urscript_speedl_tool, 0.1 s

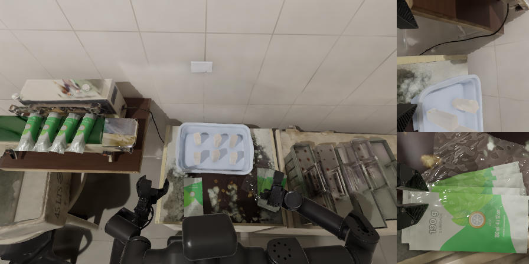R 375 1278 233, 6 99 13, 93 -1 -36, 19. L -221 1108 309, 10 57 81, 99 3 -14, 103. Camera 1340, 0 89 46, 100 0 0

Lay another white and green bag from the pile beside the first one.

speedl(in_tool([0.000, 0.000, 0.000, 0.00, 0.00, 0.00]), a=5) # right
rq_move(205) # right
speedl(in_tool([0.000, 0.000, 0.000, 0.00, 0.00, 0.00]), a=5) # left
rq_move(0) # left
